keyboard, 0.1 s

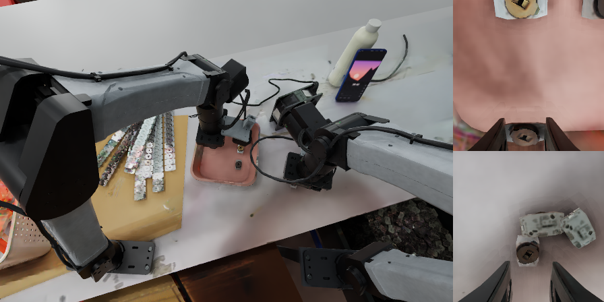R 177 522 135, 1 100 -2, 96 -1 -28, 30. L -44 516 250, -1 100 -1, -13 -1 -99, 29. Camera 554, -2 92 39, 100 2 0

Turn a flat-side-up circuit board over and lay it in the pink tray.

R> f3 L> f2 x4
